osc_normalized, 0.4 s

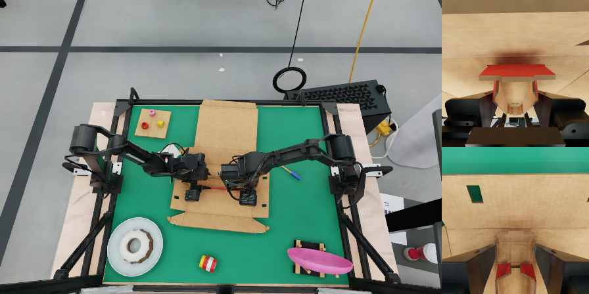R -13 -88 17, -1 -1 -100, -100 9 1, 45. L 2 68 15, -6 -71 -71, 100 -9 1, 45. Camera -284 9 1012, 40 1 -91, 1 -100 -1

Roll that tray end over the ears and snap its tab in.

[0.000, 0.034, 0.061, -0.014, -0.003, -0.001, -0.10, 0.000, 0.000, 0.000, 0.000, 0.000, 0.000, 0.00]
